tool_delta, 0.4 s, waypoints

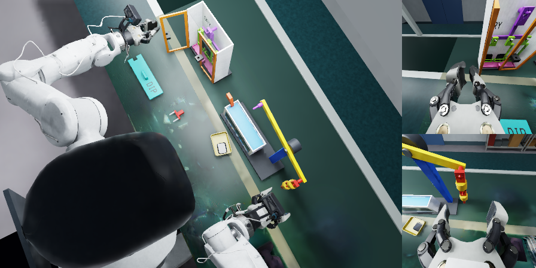R 257 1001 14, 80 34 49, 52 0 -86, 90. L -177 1047 687, 83 19 52, 53 1 -85, 8. Camera 1213, 0 97 23, 100 0 0

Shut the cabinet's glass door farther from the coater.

R500500500499500500501 L504547518499500500501
